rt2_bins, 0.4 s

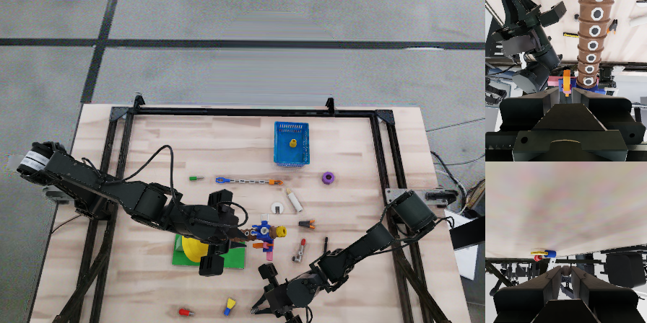R -271 -16 34, -36 79 -49, -91 -42 0, 11. L -134 29 248, -11 -77 -63, 99 -9 -7, 15. Camera -296 25 1045, 42 0 -91, 1 -100 0

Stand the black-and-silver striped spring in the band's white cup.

0 171 123 141 137 132 98 255 128 128 128 128 128 128 209
